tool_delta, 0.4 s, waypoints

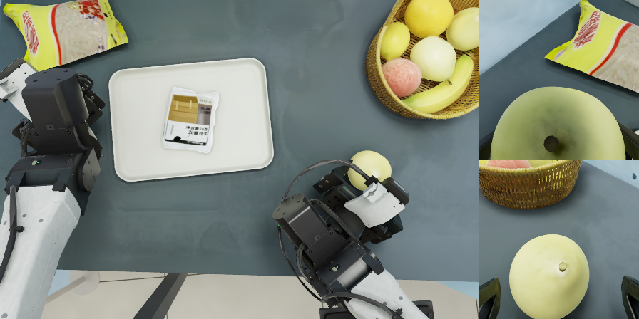R 238 638 13, 59 50 64, 74 -2 -67, 97. L -301 602 149, -53 68 51, 71 1 70, 78. Camera 703, 2 100 9, 100 -2 0

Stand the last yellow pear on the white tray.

R492490531504500501501 L442564460476500521494
